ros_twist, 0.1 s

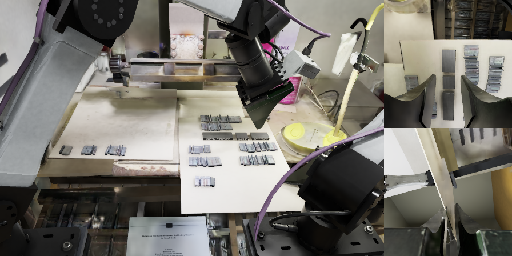R 124 -235 5, 33 94 -12, -27 -3 -96, 10. L 265 -206 60, -2 -52 -86, -100 4 0, 36. Camera -246 2 416, 80 -10 -60, -9 -100 4

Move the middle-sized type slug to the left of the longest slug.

right_twist: {linear: {x: 0.000, y: 0.000, z: 0.000}, angular: {x: 0.03, y: 0.02, z: 0.00}}
right_gripper: {position: 0.000}
left_twist: {linear: {x: 0.001, y: -0.020, z: -0.019}, angular: {x: -0.02, y: -0.03, z: 0.02}}
left_gripper: {position: 0.034}
